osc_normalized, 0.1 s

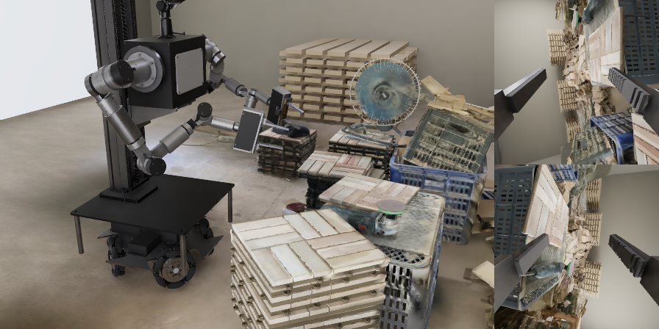R 511 77 616, 91 33 -25, 24 7 97, 70. L 509 345 621, 83 -50 -24, -20 13 -97, 69. Base. Camera 985 -1626 1153, -32 88 -34, 94 34 0

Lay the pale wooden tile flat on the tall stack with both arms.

[0.000, 0.000, 0.000, 0.000, 0.000, 0.000, -0.51, 0.000, 0.000, 0.000, 0.000, 0.000, 0.000, -0.44, 0.031, -0.004, 0.000]
